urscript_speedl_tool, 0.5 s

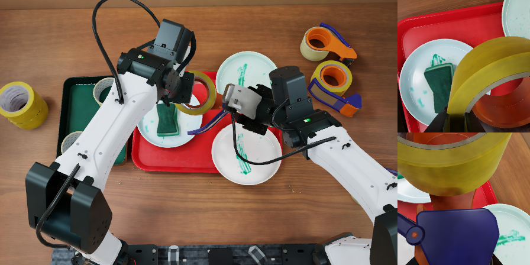R 80 739 326, -58 67 47, 33 -33 88, 39. L -66 705 351, 8 94 34, 98 -1 -20, 11. Camera 890, -1 94 33, 100 2 0

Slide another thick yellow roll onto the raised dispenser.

speedl(in_tool([-0.001, 0.001, 0.000, 0.00, 0.00, 0.00]), a=5) # right
rq_move(255) # right
speedl(in_tool([0.004, -0.003, 0.026, -0.07, -0.06, 0.00]), a=5) # left
rq_move(255) # left
